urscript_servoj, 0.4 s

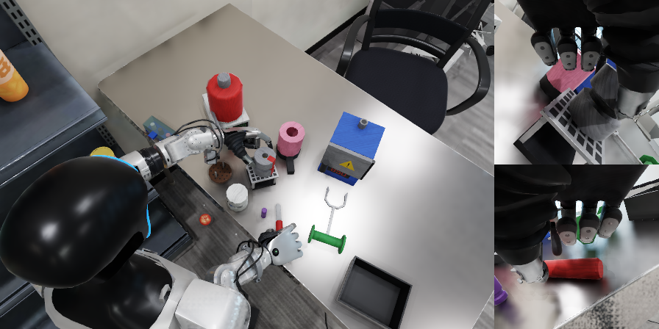R joints 7 -6 27 -33 -57 70 -12, 219 -204 19, 65 26 -71, -45 89 -9, 29, tips 11 -82 137, 12 -126 136, 15 -88 86, 26 -92 78, 38 -100 70. L joints -76 21 -56 49 -12 -16 -14, 362 -112 96, -45 -76 -46, 86 -51 -1, 47, tips 1 74 132, 2 140 132, 11 95 81, 26 99 78, 41 102 69. Camera 1 -184 781, 43 13 -89, 28 -96 0
servoj([0.1270, -0.1023, 0.4767, -0.5700, -0.9886, 1.2176, -0.2063]) # right
rq_move(173) # right
set_thumb([0.011, -0.082, 0.137]) # right
set_index([0.012, -0.126, 0.136]) # right
set_middle([0.015, -0.088, 0.086]) # right
set_ring([0.026, -0.092, 0.078]) # right
set_little([0.038, -0.100, 0.070]) # right
servoj([-1.3189, 0.3750, -0.9765, 0.8551, -0.2130, -0.2819, -0.2456]) # left
rq_move(122) # left
set_thumb([0.001, 0.074, 0.132]) # left
set_index([0.002, 0.140, 0.132]) # left
set_middle([0.011, 0.095, 0.081]) # left
set_ring([0.026, 0.099, 0.078]) # left
set_little([0.041, 0.102, 0.069]) # left

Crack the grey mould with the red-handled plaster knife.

servoj([0.1386, -0.0934, 0.4463, -0.5272, -0.9463, 1.1605, -0.2388]) # right
rq_move(162) # right
set_thumb([0.012, -0.083, 0.137]) # right
rq_move(157) # left
